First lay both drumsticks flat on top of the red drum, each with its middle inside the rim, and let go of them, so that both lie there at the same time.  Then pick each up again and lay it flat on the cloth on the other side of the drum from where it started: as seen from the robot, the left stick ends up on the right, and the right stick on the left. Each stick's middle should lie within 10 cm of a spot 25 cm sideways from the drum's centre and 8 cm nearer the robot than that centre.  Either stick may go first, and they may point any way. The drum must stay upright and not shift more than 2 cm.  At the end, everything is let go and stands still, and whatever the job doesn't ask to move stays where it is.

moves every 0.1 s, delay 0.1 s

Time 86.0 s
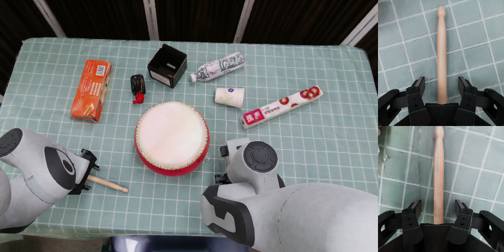C570 R540713280500600501599500516053e549555221 L425712282519598495469501405053e432554227

L498500499
hold
hold
hold
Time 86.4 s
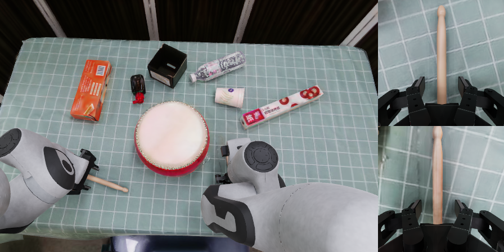C570 R540713280500600501599500516053e549555221 L424712282519598495469501405053e432554227

hold
R499499500500500500460 L500500500500500500460
R499499500500500500460 L500500500500500500460
R499499500500500500460 L500500500500500500460
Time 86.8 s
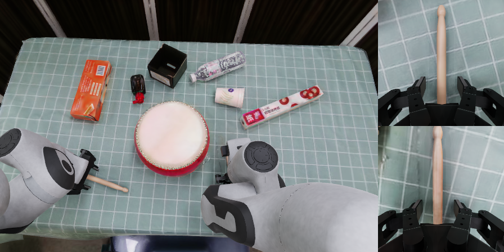C570 R540713280500600501599500516042e549555221 L424712282519598495469501405043e432554227

R499499500500500500466 L500500500500500500464
R499499500500500500481 L500500500500500500479
R499499500500500500485 L500500499499500500485
R499489500500500500485 L500489499500500500485
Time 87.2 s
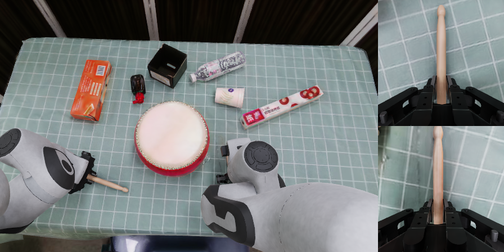C570 R540713281500600501599500516015e549555221 L424712282519598495469501405015e432554227

R499478500500500500485 L500479499500500500485
R500450499 L500450499
R500422498 L502423499
R501399497500503501490 L506399499502496497490
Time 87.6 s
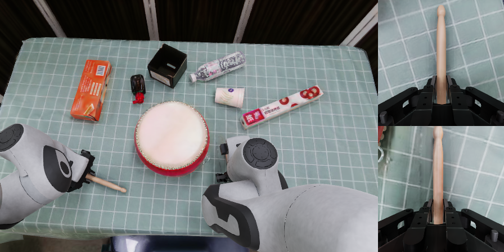C570 R539709282501600500599499517015e551554216 L423708282516598492467497406015e430553221

R501385496501505501490 L509385499503494496490
R504396497502517501490 L523396505504489497490
R507414499502528500490 L536414511503484499490
R509447503501538498490 L557447522501474501490
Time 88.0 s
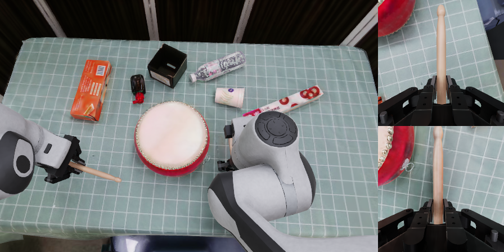C570 R537680284498600500600502508015e562550192 L426679285521598495473500404015e425551193

R509473507499544497490 L572473531499466502490
R508492508498542497490 L584492539497455501490
R506500507497538498490 L589501545497447501490
R505503504497526498490 L587505548497437500490
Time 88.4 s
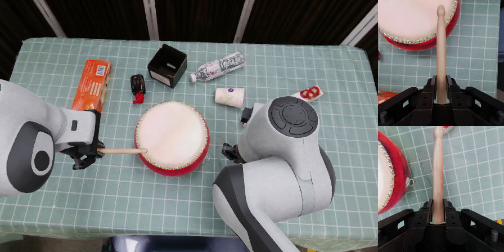C570 R538669287499600503595502469015e564551182 L447668294520598504508503400015e427551187

R504503502497516499490 L577505546497437500490
R503502500497509500490 L560503538498446499490
R502501499498506500490 L552502535498448498490
R502500498498504500490 L545502534499450499490
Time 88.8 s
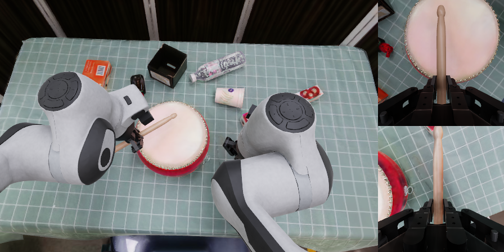C570 R539670288500600502589501455015e563550184 L469669305515598513560501420015e434550199

R502500498498504500490 L529509527499462500490
R502500498498504500490 L518516521500473501490
R502500498498504500490 L505521514500485501490
R502500498498503500490 L498522509500491501490
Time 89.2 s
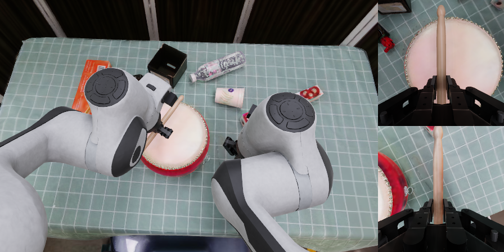C570 R539670288500600502589501454015e562550184 L481673311511598516584499447015e439550208

R502500498498503500490 L495517507501495501490
R502500498498503500490 L495511505501497501490
R502500498498503500490 L496504504501497502490
R502500498498503500490 L496500503501498502490
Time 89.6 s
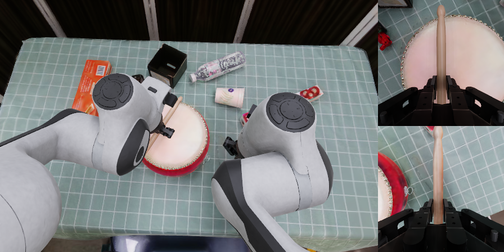C570 R539670288500600502589501454015e562550184 L481679313511598516587498450015e440551214

R502500498498503500490 L497497502501498502490
R502500498498503499490 L497497502501498502490
L497497502501498502490
L497497502501498502490
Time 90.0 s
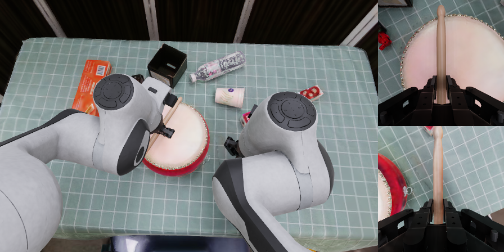C570 R540670287500600501588501452015e562550184 L481679313511598516587498450015e440551215

L496497502501498502490
L496497502501498502490
L497497502
L497497502
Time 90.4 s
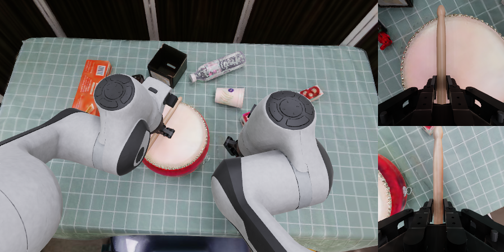C570 R539670287500600500587500452015e562550185 L481679313510598516587499450015e440551215

L497497502
L497497502
L497497502
L497497502
L498497501
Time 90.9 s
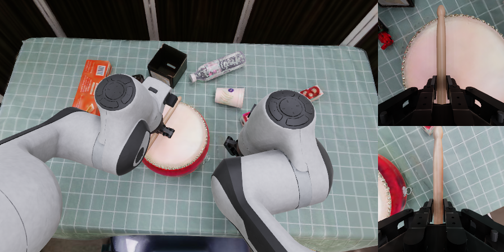C570 R540670287500600500587500451015e562550185 L480679313510598516587500451015e440551215

L499498501
L499498500
L499498500
L499498500
L499498500
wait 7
L499497499500500500538
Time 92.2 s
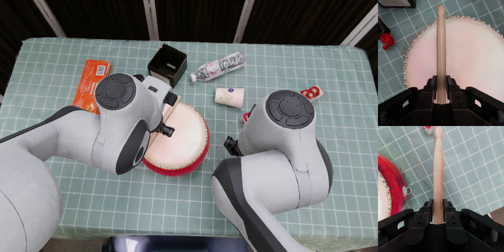C570 R539670287500600500587500451015e562550185 L480679313509598517588500452015e440551214

L499494499500500500538
R491500504 L498481499500500500538
R481500508 L497469498500500500527
R457500519 L482469494499500501515
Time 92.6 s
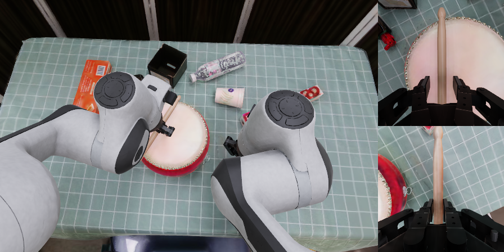C570 R539669287500600500587500451015e562550186 L480677314509598517588500452044e440551213

R435501529 L467473490
R416502537 L441484484496501501500
R405505542 L420494479495502502500
R409507542498500503490 L406501474492502502500
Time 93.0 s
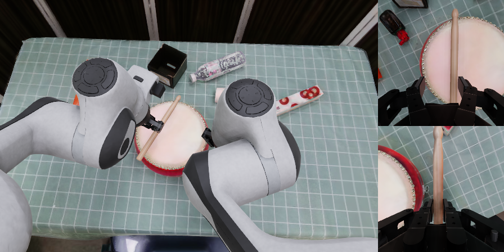C570 R523668294502600502588499452015e557550193 L469669313506599515588502453053e438550205

R417509540498500503490 L401503471491502503500
R440516531498501502490 L409502471491503504500
R460522522498501502490 L418501474491503504500
R479525513 L443501479493504503500
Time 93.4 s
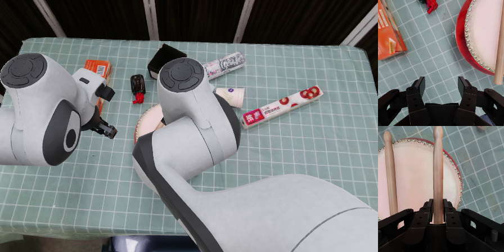C570 R500671304502600501588499453015e549552209 L439669307502600506589501454053e434550200

R491526507 L463502485494504502500
R495520505 L484502490497504501500
R496514503 L497501495498504500500
R497507503502501502490 L502500497499504499500
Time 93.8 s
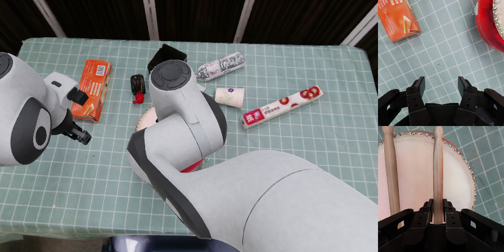C570 R497679305502600499588497453015e545554217 L426669303499600500589501455053e433550198

R497502503502501502490 L503500497499504499500
R498501502502501502490 L503500498500504499500
R498501502502501502490 L503500498500504499500
R498498502502501502538 L503500498500504499500
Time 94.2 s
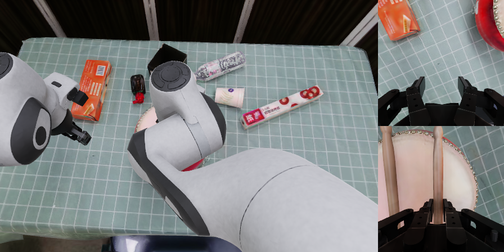C570 R497680306502600499588497452015e545555218 L425669303499600500589501455053e433550198

R498496502502501502538 L503500498500504499500
R497482503502501502538 L503500498500504499500
R496467503502501502526 L503500498500504499500
R483464511502501502514 L503500498
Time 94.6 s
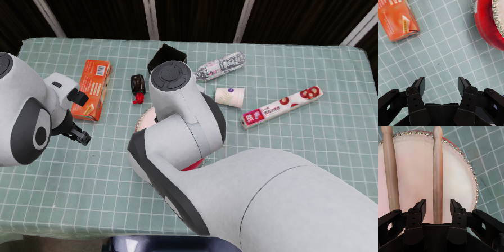C570 R497679306502600499588498452045e545555218 L425669303499600500588501453053e433550198

R471465516 L503500498
R459475521 L503500498
R451486524 L503500498
R460497521 L503500498
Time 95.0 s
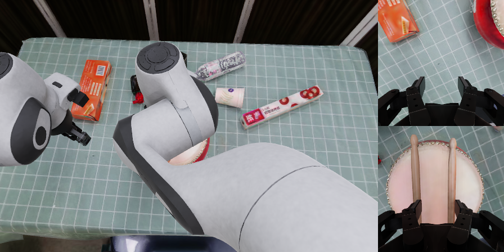C570 R490670311501600501587500452053e544555218 L425669303499600500587501451053e433550198

R472504517 L503500498
R487506512 L503501499
R496503507 L503501499
R499499503 L503501499
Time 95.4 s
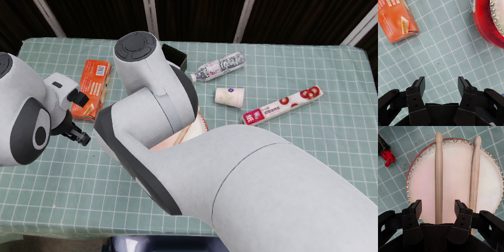C570 R481670315500600500587500452053e540558223 L426669303499600500587501451053e433550198

R500495502 L503501499
R501495502 L502501499
R501495501 L502501499
R501495501
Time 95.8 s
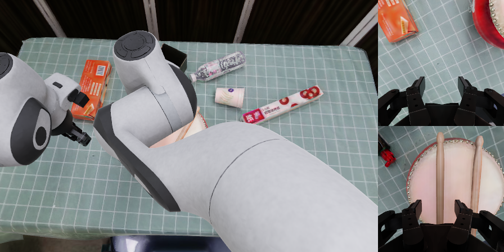C570 R481671315500600500587500452053e540558224 L426669302499600500587501451053e433550198

R501496501
R501496501
R501496501
R501496501
R501496501
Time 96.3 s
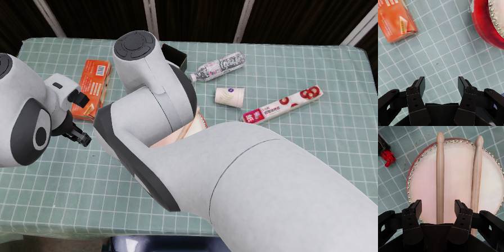C570 R481671315500600500587500451053e540558224 L426669302499600500587500451053e433550198

R501496501
R501496500
R502497500
R502498499
R502498499
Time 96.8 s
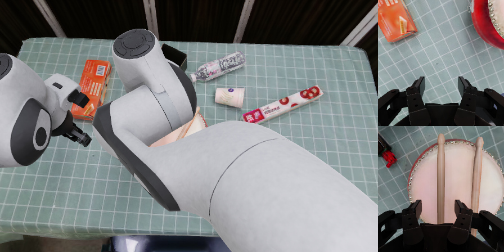C570 R481670316500600500587500451053e540558224 L426669302499600500587500451053e433550198

R502498499
R501498499
R501498499
R501499499
R502499499
R502499499
R502499499
R502499499
R502505498
R503512498
R503512497
R503517498
R502519499
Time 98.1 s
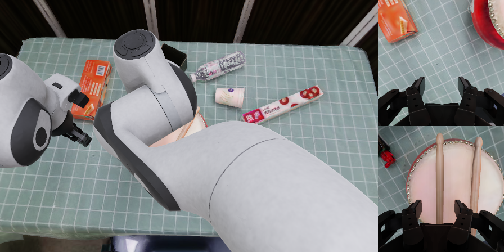C570 R481671315500600500587499451053e540558224 L426669302499600500587501451053e433550198

R501520500
R500520501
R500519501
R500516501
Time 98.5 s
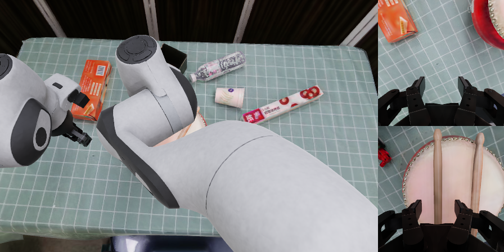C570 R482675315501600499587499451053e539559225 L426669302499600500587501451053e433550198

R500515502
R500514502
R500513502
R500511502
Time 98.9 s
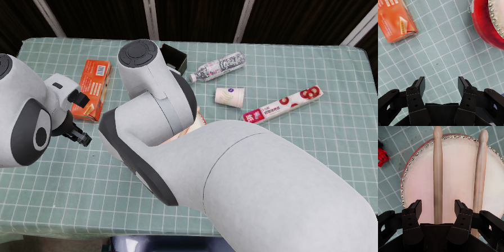C570 R482677315501600498587499451053e539560227 L426669302499600500587501451053e433550198

R500509501
R501508501
R501507501
R501507501
R500506501
R500506501
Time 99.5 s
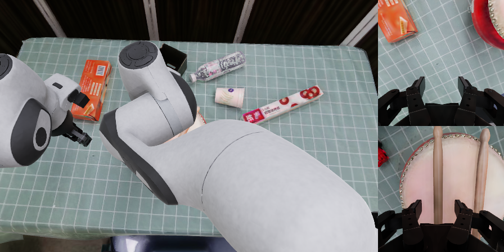C570 R481678315501600499587499451053e538560227 L426669302499600500587501451053e433550198

R501506501
R501505501
R501504501
R500504501
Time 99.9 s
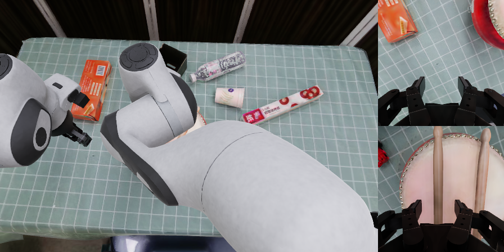C570 R482679315501600499587499451053e538560227 L426669302499600500587501451053e433550198

R500504501
R500504501
R500504501
R500504501
R500504500
R500503500
hold
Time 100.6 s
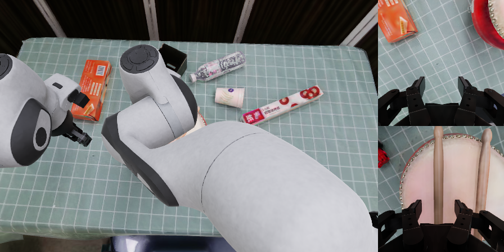C570 R482680315500600500587500451053e538560227 L426669302499600500587501451053e433550198

hold
hold
hold
R500500501500500500460
R500500500500500500460
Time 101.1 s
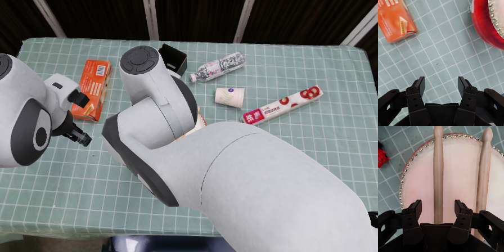C570 R482680315500600500587500451051e538560227 L426669302499600500587501451053e433550198

R500500500500500500460
R500499500500500500466
R500499500500500500481
R500499500500500500486
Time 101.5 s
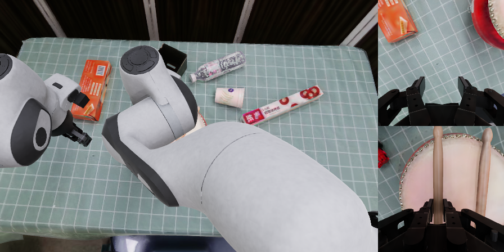C570 R482680315500600501587500451015e538560227 L426669302499600500587501451053e433550198

R500490500500500500486
R500481500500500500486
R505471498 L509500501
R511461496 L517500501
R532465487 L542500503
R551472480 L564500504500498500500
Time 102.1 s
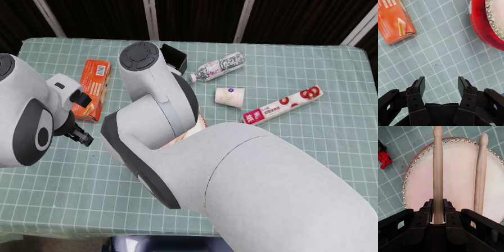C570 R482675316500600502587501451015e540558225 L429669302500600500587500450053e434550198

R578483469 L587500506500497501500
R597490459498498500490 L601500507499496501500
R608493452498498501490 L608500509499496501500
R609492449499498503490 L610501512499496500500
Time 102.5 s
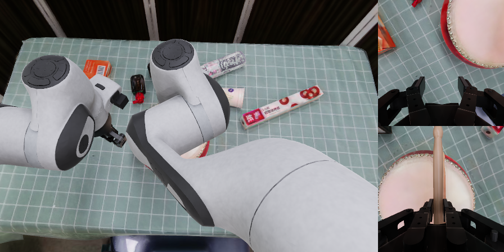C570 R503672312503600501587498450015e547554215 L453668302500600501587501450053e436550198

R605492449500498504490 L604504515498496500500
R600492450501498504490 L599506516497496500500
R584503456501498504490 L580507516497496500500
R570514463501497503490 L564508516497496500500
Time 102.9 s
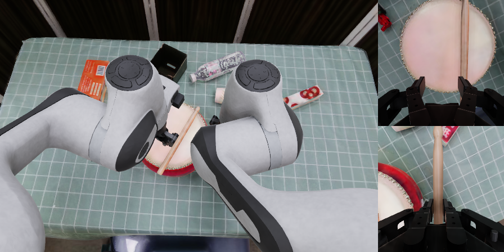C570 R535672300502600499586498450015e556550201 L484667303500600503587501451053e440550204

R547538473502497502490 L538507514497496501500
R529558482501497501490 L519506512497496502500
R514572489500497500490 L506504510498497503500
R506580494499497499490 L501503508498497503500
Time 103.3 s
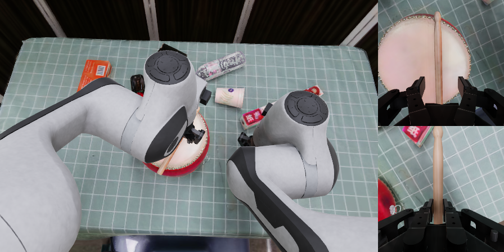C570 R550681292500600502586501449015e560550197 L497669305502600501588498452053e442551212

R504576499498497499490 L500502507499497503500
R503570502498497500490 L499502506499497503500
R501557504498498501490 L499502506499497503500
R499545505 L499502506499497503500
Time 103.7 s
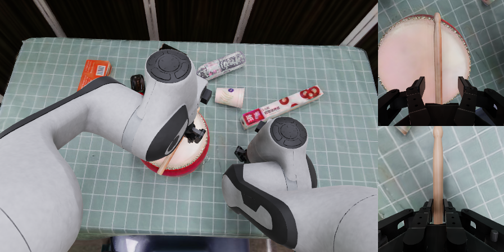C570 R552702290501600502587499451015e556553214 L497669305502600501588498452053e442551213

R497529506 L499502506499497503500
R496517508 L499502506499498503500
R496507508 L500502506499498503500
R497502508 L501502505
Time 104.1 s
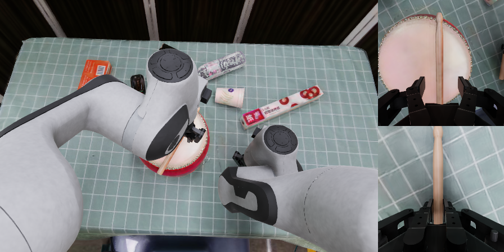C570 R552712289502600501587499451015e553556225 L497669305501600501588500453053e442551213

R497501507 L501502504
R498501506 L501502503
R498501506 L501502503
R498501505 L501501502
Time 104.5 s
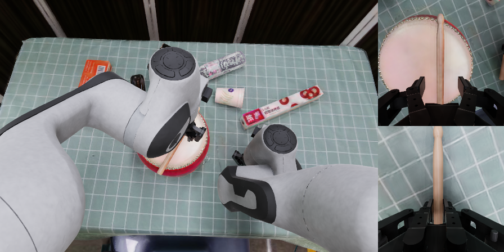C570 R552712290502600501587499451015e553557225 L497669306500600501589500454053e443552215

R498501505 L501501502
R498501505
R498501505
R498501505
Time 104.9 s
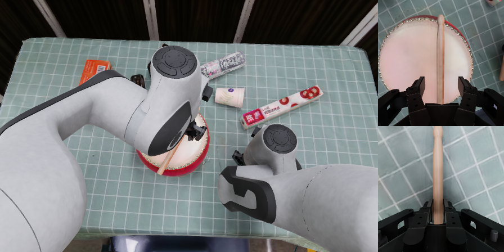C570 R552712290502600501587499451015e553557225 L497669307500600500589500454053e443552215

R498502505
R500502504
R501503502
R501502500
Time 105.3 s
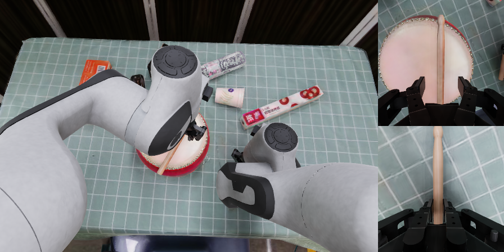C570 R551712291500600501587500452015e553557226 L497669307499600500589501454053e443552216

R501502499
hold
hold
R500498500499500500538 L499507500
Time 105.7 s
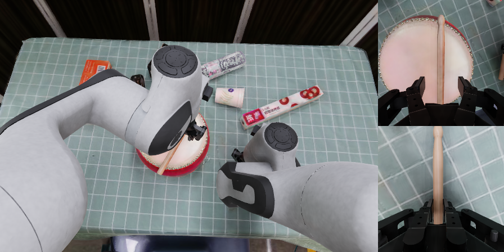C570 R551712291500600501587500452015e553557226 L497669307499600500589501454053e443552216

R500496500499500500538 L498513500500501500500
R500481499499500500538 L499520500
R500466499499500500526 L499525501
R501456498499500500514 L500526501
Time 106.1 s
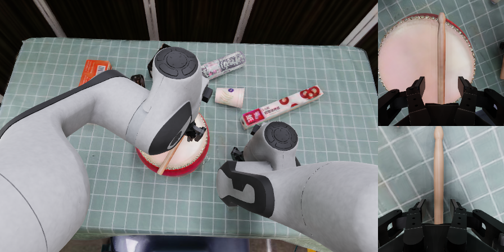C570 R551711292500600501587500452045e553557225 L497672307498600499588501453053e443552218

R502446497500500500534 L499522500
R503444495500500499533 L499516499
R505448493500501499530 L498510498
R506456491500501498518 L498506498
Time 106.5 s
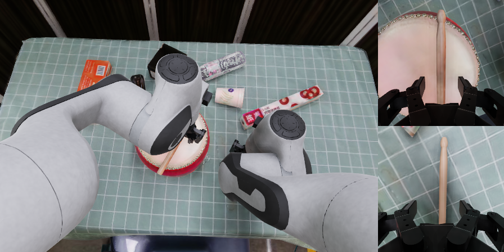C570 R550700294498600500588501453074e555553215 L497678307499600498588500453053e444553222

R507464491500502498506 L498504498
R507476491 L497504498
R507481491500502498500 L497504498
R507484491499502497500 L498504498
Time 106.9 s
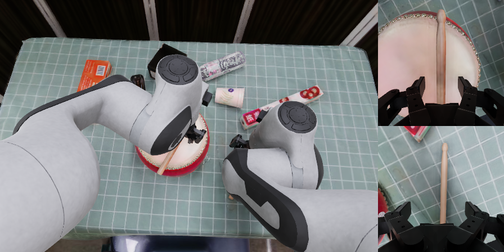C570 R549690294498600501588503453085e557551206 L497678307499600498588500453053e444554223

R508484490499501497500 L498503498
R508483491499502497500 L498503498
R507481492500502497500 L498503498
R507481493500502497500 L498503498
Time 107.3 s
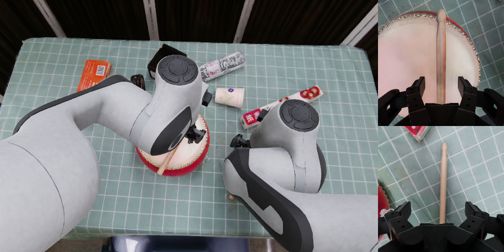C570 R549688293498600500588502453085e558551203 L497678307499600498588500453053e444554223

R507481493500502497500 L498503498
R507485493500502497500 L497503497
R508488493500502497500 L497501497
R508491493499502497500 L498499498
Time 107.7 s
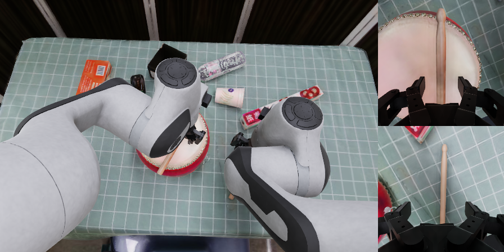C570 R549685293498600501588503453085e558550201 L497680307499600499588500453053e444554223

R508492492499502497500 L498497499
R508493492499502497500 L499497500
R507493493499501497500 L499497500
R507493493500501497500 L498497500
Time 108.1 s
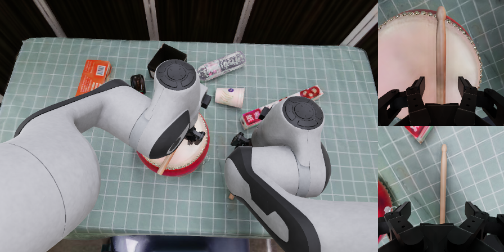C570 R549685293498600501588502453085e558550200 L497680307499600499588500453053e444554223

R507492493500501497500 L498497500
R507492493500501497500 L498497500
R507492493500502497500 L498497499
R507492493500502497500 L498497500
R507492493500502497500 L498497499
R507492493500502497500 L498497499
R507492493500502497500 L498497499
R506493494 L498497499
R505495494 L498497499
R503498495 L498497499
